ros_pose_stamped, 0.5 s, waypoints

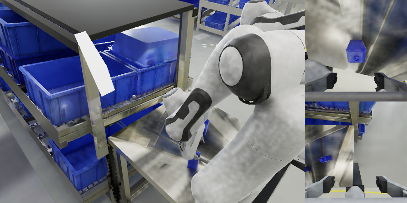R 331 -302 317, 0 -1 -100, 1 -100 0, 78. L 211 140 118, -45 -19 -87, 39 -92 0, 70. Camera -106 695 843, 58 -54 -61, -68 -73 0
right_pose: {position: {x: 0.3306, y: -0.3017, z: 0.3169}, orientation: {x: 1.000, y: 0.007, z: -0.002, w: 0.003}}
right_gripper: {position: 0.0777}
left_pose: {position: {x: 0.2108, y: 0.1397, z: 0.1182}, orientation: {x: 0.948, y: 0.191, z: -0.249, w: 0.050}}
left_gripper: {position: 0.0702}

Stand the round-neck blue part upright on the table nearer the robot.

right_gripper: {position: 0.0780}
left_pose: {position: {x: 0.2111, y: 0.1363, z: 0.1148}, orientation: {x: 0.946, y: 0.196, z: -0.252, w: 0.050}}
left_gripper: {position: 0.0723}
